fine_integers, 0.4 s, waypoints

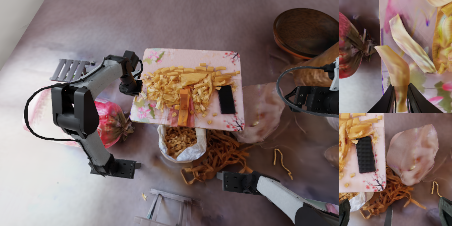R 271 -356 323, 49 -1 -87, -1 -100 1, 98. L 373 257 53, -2 1 -100, 5 -100 -1, 16. Camera 55 5 731, 32 9 -94, 11 -99 -5
27094,-35602,32275,30286,-132,7895,9820,37266,25704,5251,-31322,-756,311,1609

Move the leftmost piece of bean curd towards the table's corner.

27101,-35595,32289,30286,-130,7905,9820,32241,25524,4889,-31317,311,322,1248
